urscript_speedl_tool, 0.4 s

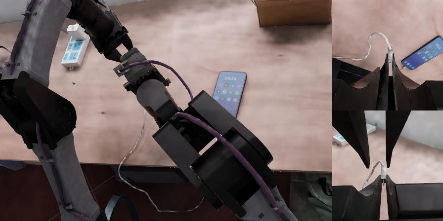R -295 565 486, -45 -10 89, 89 -5 45, 6. L -310 533 497, 5 99 13, 89 -10 44, 22. Camera 716, -32 81 50, 93 37 0

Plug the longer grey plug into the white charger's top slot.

speedl(in_tool([-0.003, 0.016, 0.001, 0.00, 0.02, 1.51]), a=5) # right
rq_move(255) # right
speedl(in_tool([-0.005, 0.004, -0.013, 0.02, -0.03, 0.02]), a=5) # left
rq_move(189) # left
